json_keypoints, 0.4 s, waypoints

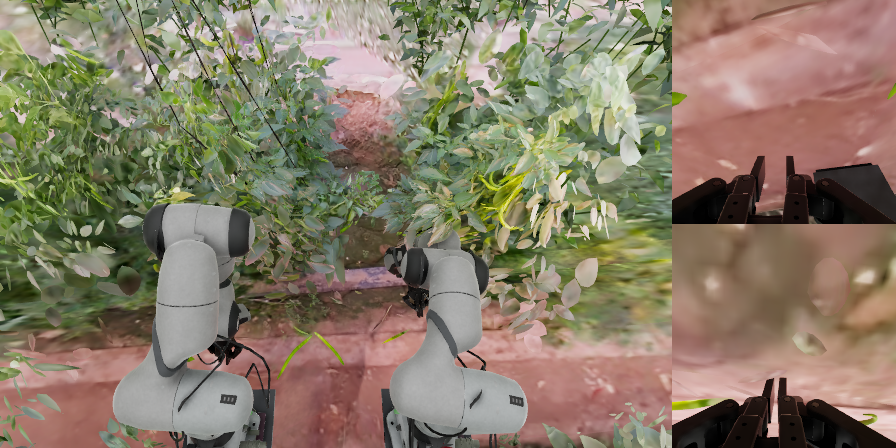R 414 -379 15, -65 -14 -75, 20 -98 1, 7. L 210 337 145, -40 9 -91, -22 -98 0, 23. Camera -126 -11 1509, 54 -2 -84, -1 -100 2
{"right": {"points": [491.7, -362.3, 105.2, 411.5, -365.4, 14.9, 416.9, -392.3, 15.2]}, "left": {"points": [257.6, 325.4, 254.6, 205.5, 315.9, 144.9, 214.9, 357.4, 145.1]}}

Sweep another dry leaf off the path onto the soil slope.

{"right": {"points": [505.6, -356.3, 104.8, 427.9, -356.0, 12.3, 432.9, -383.1, 12.1]}, "left": {"points": [257.6, 325.3, 254.6, 205.5, 316.0, 144.9, 214.9, 357.3, 145.1]}}
